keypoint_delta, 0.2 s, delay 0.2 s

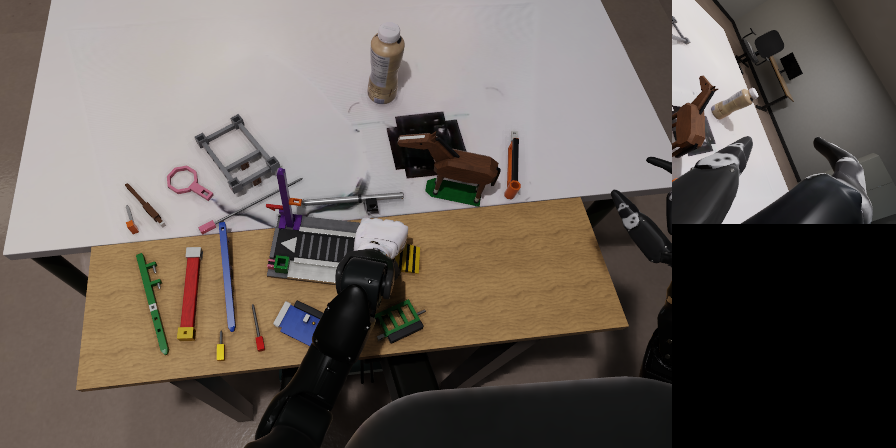R 379 555 340, -59 2 81, 36 -89 28, 51, tips -1 82 174, -2 148 179, -14 100 120, -32 100 119, -50 102 118. L 112 853 358, 30 95 -4, 12 0 99, 51, tips -2 91 167, -6 154 175, 7 102 116, 26 106 115, 44 111 111. Camera 872, 0 90 45, 100 0 0

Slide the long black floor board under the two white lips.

R500500500501496501498504499t500500500r500500500 L500505501494501451506501546t500499500
